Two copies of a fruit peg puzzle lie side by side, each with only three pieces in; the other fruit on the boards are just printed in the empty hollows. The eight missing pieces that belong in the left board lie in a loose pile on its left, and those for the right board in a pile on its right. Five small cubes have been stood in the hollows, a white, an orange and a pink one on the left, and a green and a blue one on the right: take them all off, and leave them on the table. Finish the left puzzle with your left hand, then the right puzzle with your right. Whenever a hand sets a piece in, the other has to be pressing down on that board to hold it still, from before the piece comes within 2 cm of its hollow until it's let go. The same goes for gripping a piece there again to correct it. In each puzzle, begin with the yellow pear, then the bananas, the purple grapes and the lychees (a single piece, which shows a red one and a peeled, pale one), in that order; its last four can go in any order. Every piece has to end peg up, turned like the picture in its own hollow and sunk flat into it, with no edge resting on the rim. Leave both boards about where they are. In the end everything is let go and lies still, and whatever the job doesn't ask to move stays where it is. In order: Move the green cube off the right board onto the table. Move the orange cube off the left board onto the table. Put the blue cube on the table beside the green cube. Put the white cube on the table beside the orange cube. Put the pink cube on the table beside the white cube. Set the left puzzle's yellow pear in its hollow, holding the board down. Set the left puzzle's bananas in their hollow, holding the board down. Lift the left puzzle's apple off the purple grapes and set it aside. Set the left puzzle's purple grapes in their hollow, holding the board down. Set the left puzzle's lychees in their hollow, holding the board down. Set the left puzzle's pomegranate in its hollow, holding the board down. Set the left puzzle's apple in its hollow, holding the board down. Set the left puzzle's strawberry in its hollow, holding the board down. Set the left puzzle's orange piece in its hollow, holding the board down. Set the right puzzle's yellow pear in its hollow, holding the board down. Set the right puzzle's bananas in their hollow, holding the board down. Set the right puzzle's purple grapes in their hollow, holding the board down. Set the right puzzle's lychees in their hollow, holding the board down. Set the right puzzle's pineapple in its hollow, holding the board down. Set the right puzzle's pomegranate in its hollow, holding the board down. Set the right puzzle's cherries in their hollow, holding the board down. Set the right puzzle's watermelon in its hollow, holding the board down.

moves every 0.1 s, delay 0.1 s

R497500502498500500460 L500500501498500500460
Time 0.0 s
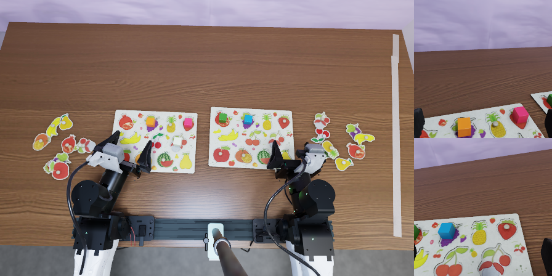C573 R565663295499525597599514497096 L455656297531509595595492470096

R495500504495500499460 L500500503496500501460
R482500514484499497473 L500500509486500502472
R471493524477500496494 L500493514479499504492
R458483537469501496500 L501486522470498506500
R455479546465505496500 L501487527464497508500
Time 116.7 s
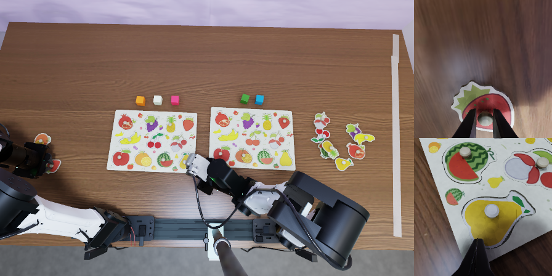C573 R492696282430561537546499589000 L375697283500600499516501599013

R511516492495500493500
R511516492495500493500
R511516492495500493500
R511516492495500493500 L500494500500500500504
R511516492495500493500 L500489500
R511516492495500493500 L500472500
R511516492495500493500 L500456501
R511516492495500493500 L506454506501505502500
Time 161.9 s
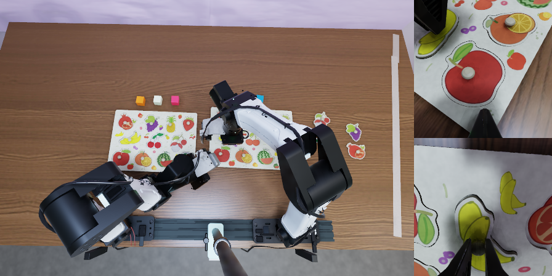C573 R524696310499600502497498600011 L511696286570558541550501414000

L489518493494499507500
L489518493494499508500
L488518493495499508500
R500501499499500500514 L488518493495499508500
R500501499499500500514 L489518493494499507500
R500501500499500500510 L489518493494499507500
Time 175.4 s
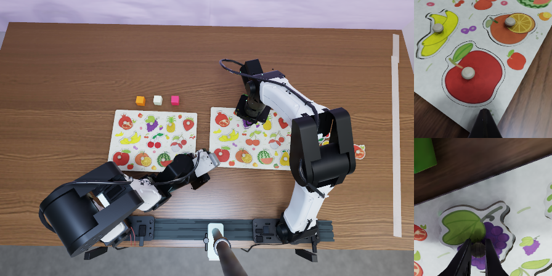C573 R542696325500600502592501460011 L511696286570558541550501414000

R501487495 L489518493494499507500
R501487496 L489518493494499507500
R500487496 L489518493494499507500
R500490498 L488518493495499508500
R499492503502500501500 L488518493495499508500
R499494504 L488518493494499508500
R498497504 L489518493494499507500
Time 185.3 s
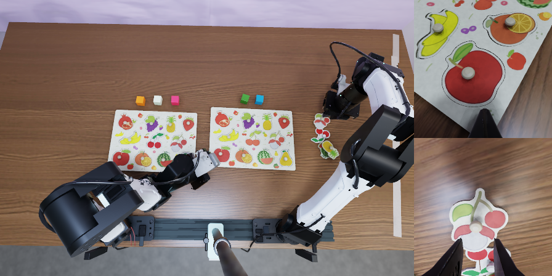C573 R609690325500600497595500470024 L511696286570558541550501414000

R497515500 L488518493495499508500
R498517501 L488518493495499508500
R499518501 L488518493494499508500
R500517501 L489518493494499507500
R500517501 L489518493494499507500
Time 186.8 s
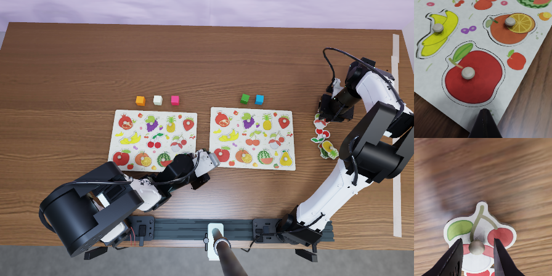C573 R609696326500600496595498470024 L511696286570558541550501414000

L489518493494499507500
R500501499500500500484 L489518493494499508500
R500501499500500500484 L488518493495499508500
R500501499500500500492 L488518493495499508500
L489518493494499507500
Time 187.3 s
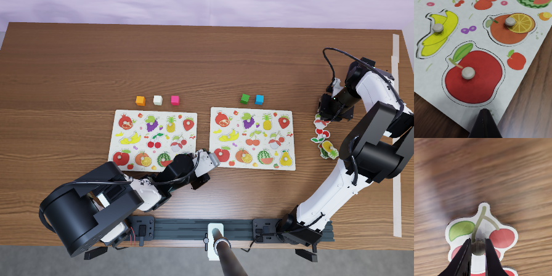C573 R609696326500600496595498470011 L511696286570558541550501414000

L489518493494499507500
L489518493494499507500
R500495499 L489518493495499508500
R500490499 L488518493495499508500
R499473499 L488518493494499508500
R499457499 L489518493494499507500
R492453496 L489518493494499507500
R485453496 L489518493494499507500
R464463485504501499500 L489518493495499508500
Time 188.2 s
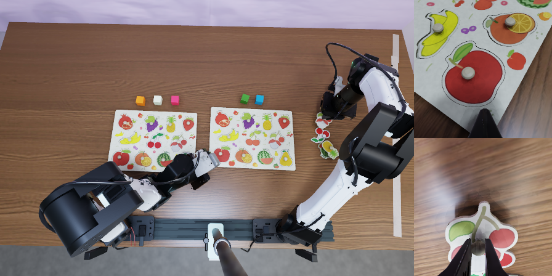C573 R608691325500600494595499470011 L511696286570558541550501414000

R447473477504501500500 L488518493495499508500
R432482470505500500500 L488518493494499508500
R428484476508500499500 L489518493494499507500
R431489481511500499500 L489518493494499507500
R436493485512499499500 L489518493494499508500
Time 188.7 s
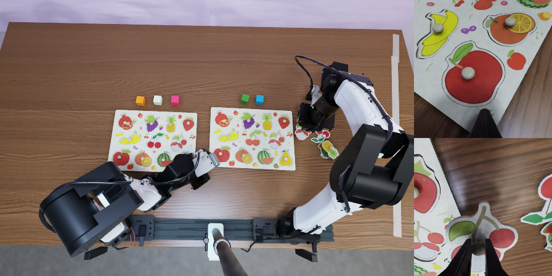C573 R583686312501600493597498475011 L511696286570558541550501414000

R453503493511501500500 L488518493495499508500
R467512499509501501500 L488518493495499508500
R484516507508503501500 L489517493494499507500
R494517510508503501500 L489518493494499507500
R498510513507503501500 L489518493494499507500
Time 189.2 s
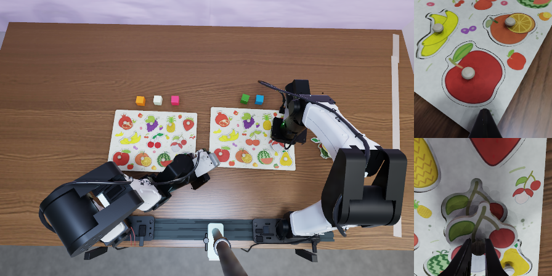C573 R567692305502600498597497478011 L511696286570558541550501414000

R498506512506502501500 L488518493494499508500
R498501511504501501500 L488518493495499508500
R498498508503500501500 L488518493495499508500
R498497506 L488518493494499508500
R498497505 L489518493494499507500
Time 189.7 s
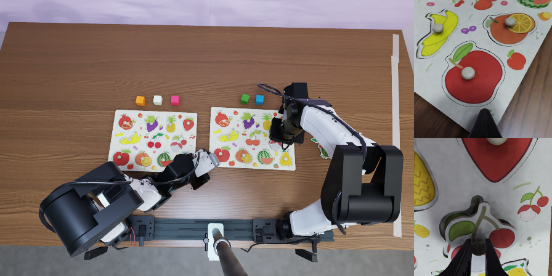C573 R567695306502600502597498476011 L511696286570558541550501414000

R498496505 L489518493494499507500
R498496505 L489518493494499507500
R498496505 L488518493495499508500
R498497505 L488518493495499508500
R498497505 L488518493495499508500
R498497505 L489518493494499507500
R499497504 L489518493494499507500
R500498503 L489518493494499507500
L489518493494499508500
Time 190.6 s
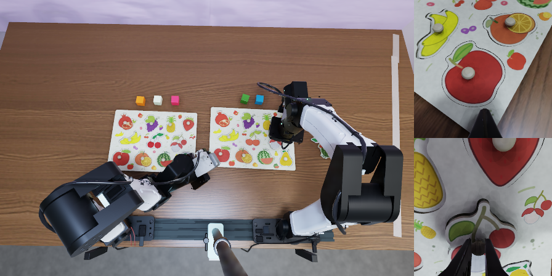C573 R566695307501600503597500476011 L511696286570558541550501414000

L488518493495499508500
L488518493495499508500
L489518493494499507500
R501502499 L489517493494499507500
R501504498498500500500 L489518493494499507500
R501505497 L488518493494499508500
R500507496 L488518493495499508500
R500505497 L488518493495499508500
R501504497 L488518493494499508500
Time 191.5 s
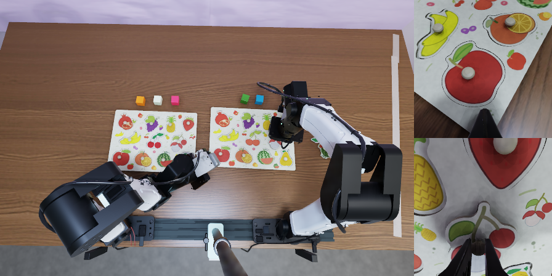C573 R566695308501600503597499476011 L511696286570558541550501414000

R501504497 L489518493494499507500
R501504496 L489518493494499507500
R500504496 L489518493494499508500
R501504496 L488518493495499508500
R501503496 L488518493495499508500
R500503496 L489518493494499507500
R500503496 L489518493494499507500
R500503496 L489518493494499507500
R500503497 L488518493494499508500
R500502497 L488518493495499508500
L488518493495499508500
L488518493494499508500
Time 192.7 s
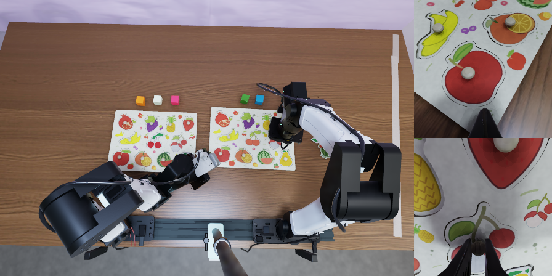C573 R566696307501600502597499476011 L511696286570558541550501414000

L489518493494499507500
R500501499499500500514 L489518493494499507500
R500501499499500500514 L488518493494499508500
R500500499499500500510 L488517493495499508500
R500497501 L488518493495499508500
R500498501 L489518493494499508500
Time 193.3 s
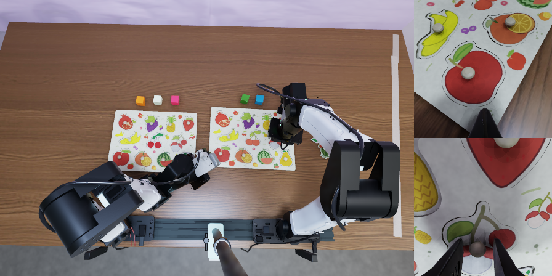C573 R566697307501600501597499476024 L511696286570558541550501414000

R500498501 L489518493494499507500
R500492501 L489518493494499507500
R500486500 L489518493494499507500
R503470500500503500500 L488518493494499508500
R507455503502505500500 L488518493495499508500
R524455503504518500506 L488518493495499508500
R541464498504530499506 L489518493495499508500
R563480489501547500500 L489518493494499507500
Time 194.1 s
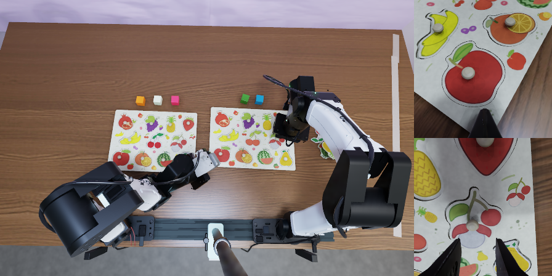C573 R570688306501600500595499468028 L511696286570558541550501414000

R575489485500558500500 L489518493494499507500
R582490488502563499500 L489518493494499507500
R582491491503563498500 L488518493494499508500
R567495495502553498500 L488518493495499508500
R553498496501543498500 L488518493495499508500
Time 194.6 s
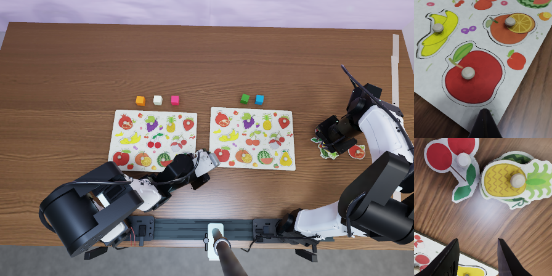C573 R601685299501600499547499412029 L511696286570558541550501414000

R532501499501527499500 L488518493494499508500
R517503502501516499500 L489518493494499507500
R508502504502508498500 L489518493494499507500
R506501506502504498500 L489518493494499507500
R506499506503503498500 L489518493495499508500
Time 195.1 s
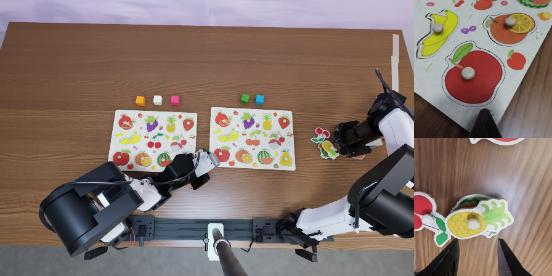C573 R610687297500600498520498402029 L511696286570558541550501414000

R505499506502502498500 L488518493495499508500
R505499506502501498500 L488518493495499508500
R504499505 L489518493494499507500
R504499505 L489518493494499507500
R503499504 L489518493494499507500
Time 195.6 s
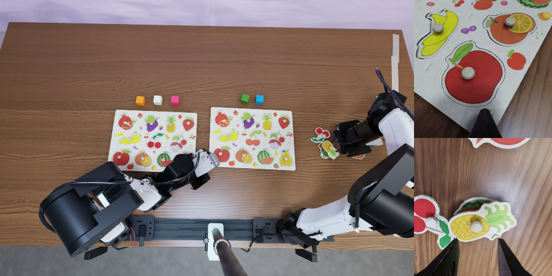C573 R611687298501600499518499402029 L511696286570558541550501414000

R503499503 L489518493494499508500
R502499502 L488518493495499508500
R501499501 L488518493495499508500
R501498501 L489518493494499508500
L489518493494499507500
L489518493494499507500
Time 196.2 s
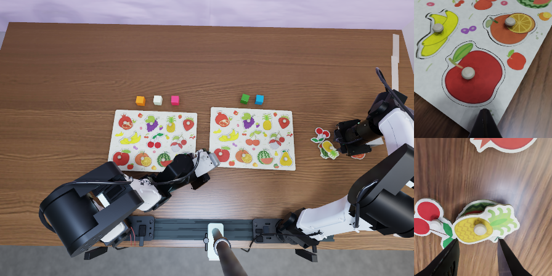C573 R611687299501600500518500402029 L511696286570558541550501414000

L489518493494499507500
L489518493494499508500
L488518493495499508500
R498504497500505500500 L488518493494499508500
R495507496500511500500 L488518493494499508500
R495511496500511500500 L489518493494499507500
R494514494500509501500 L489518493494499507500
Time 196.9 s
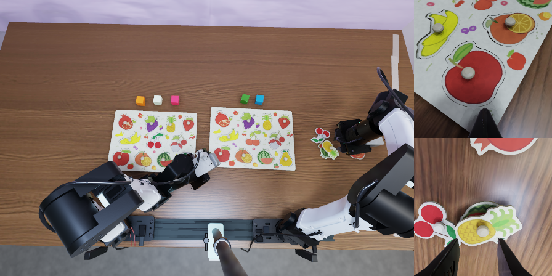C573 R611687299502600501513501401029 L511696286570558541550501414000

R496514496500505500500 L489518493494499508500
R497514497 L488518493495499508500
R497514498 L488518493495499508500
R497514497 L489517493494499507500
R497513497 L489518493494499507500
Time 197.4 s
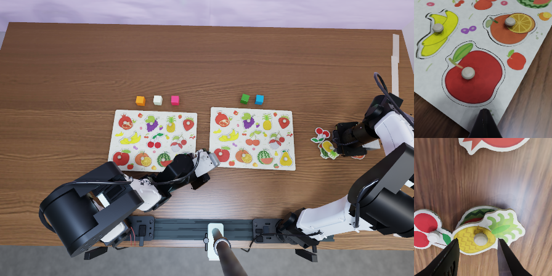C573 R611691299502600502507502400029 L511696286570558541550501414000

R497512497 L489518493494499507500
R497510497 L488518493495499508500
R496508496 L488518493495499508500
R495507495 L488518493494499508500
R495507495 L489518493494499507500
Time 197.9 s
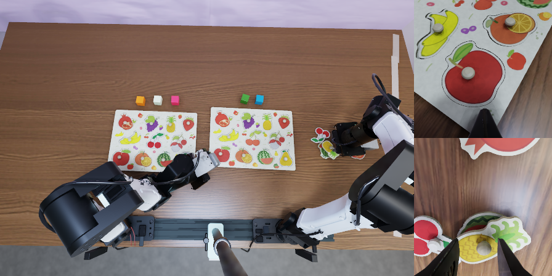C573 R612692299503600502507502400029 L511696286570558541550501414000

R495507494 L489518493494499507500
R496505495 L489518493494499508500
R497503498 L488518493495499508500
L488518493495499508500
L489517493494499507500
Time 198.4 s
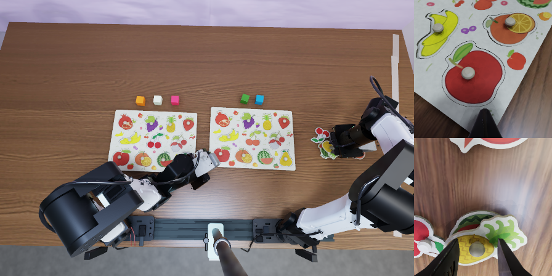C573 R611694298502600501507501400029 L511696286570558541550501414000

L489518493494499507500
L489518493494499507500
R500500499500500501478 L488518493494499508500
R500500499500500500478 L488518493495499508500
R500500499500500500489 L488518493495499508500
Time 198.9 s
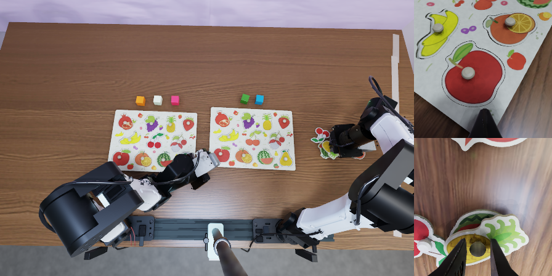C573 R610694298502600501507501400015 L511696286570558541550501414000

L488518493494499508500
L489518493494499507500
L489518493494499507500
R500493500 L489518493494499507500
R500487499 L488518493495499508500
R500475500 L488518493495499508500
R500462500500499500500 L488518493495499508500
R495463506501490499500 L489518493494499507500
R490469509503481499500 L489518493494499507500
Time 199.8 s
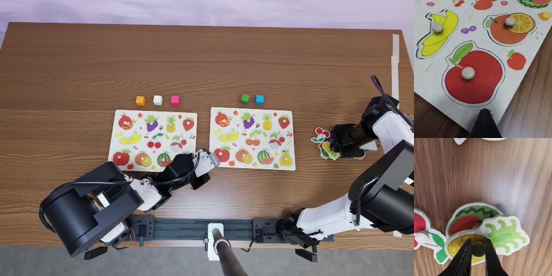C573 R610690297500600499507499400011 L511696286570558541550501414000

R474480513502462499500 L489517493494499507500
R463487517501447500500 L489518493495499508500
R455488522502434499500 L488518493495499508500
R452489523502427500500 L488518493494499508500
R452489522502424500500 L489518493494499507500
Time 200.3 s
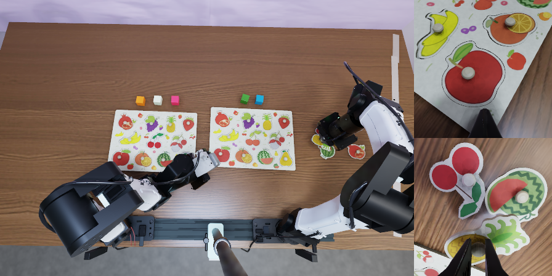C573 R598687304501600500557499418011 L511696286570558541550501414000

R453490522502422500500 L489518493494499507500
R453490523503422500500 L489518493494499508500
R453490526503422500500 L488518493495499508500
R453490528503422500500 L488518493495499508500
R453493529503422500500 L489518493494499507500
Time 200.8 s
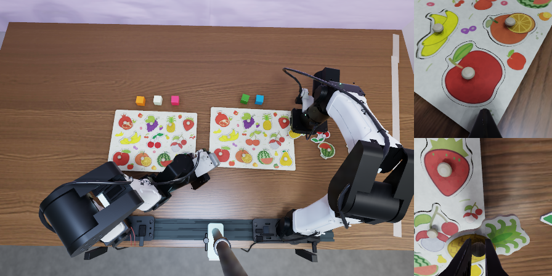C573 R578686312500600501600500499011 L511696286570558541550501414000

R454496526502425500500 L489518493494499507500
R456497524502427500500 L489518493494499507500
R465504520502441500500 L489518493495499508500
R473511516501453500500 L488518493495499508500
R485518511501470501500 L488518493494499508500
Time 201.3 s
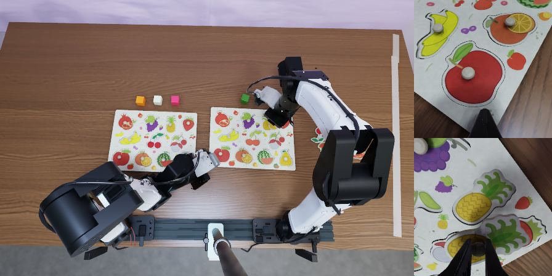C573 R561687321500600501566499575011 L511696286570558541550501414000

R492521511502481501500 L489518493494499507500
R495515510504490501500 L489518493494499507500
R496511507503494501500 L489518493494499508500
R497506505502496501500 L488518493495499508500
R497502505502497501500 L488518493494499508500
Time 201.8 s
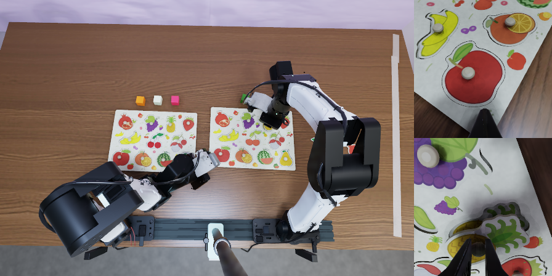C573 R559694323500600501551499586011 L511696286570558541550501414000

R497501503501497501500 L489518493494499507500
R497501502 L489517493494499507500
R497500501 L489518493494499508500
R497500501 L488518493495499508500
R497500501 L488518493495499508500
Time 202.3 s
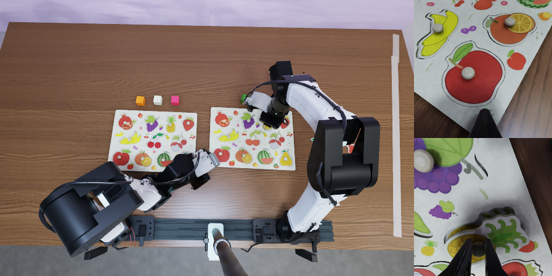C573 R559694324500600503550498587011 L511696286570558541550501414000

R498500501 L489518493494499507500
R498500501 L489518493494499507500
R498499501 L489518493494499507500
R498499501 L488518493494499508500
R499499501 L488518493495499508500
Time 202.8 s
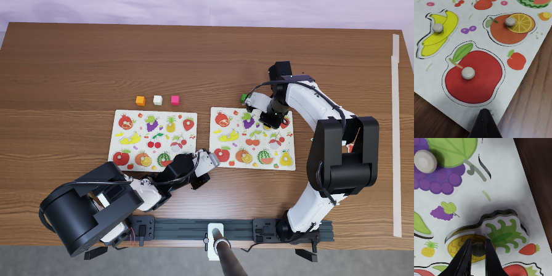C573 R558695323500600502548498588011 L511696286570558541550501414000

R499499501 L488518493495499508500
R499499501 L488518493494499508500
R500499501 L489518493494499507500
R500499502 L489518493494499507500
R500499502 L489518493494499508500
L488518493495499508500
L488518493495499508500
L489518493494499507500
L489518493494499507500
L489518493494499507500
L488518493494499508500
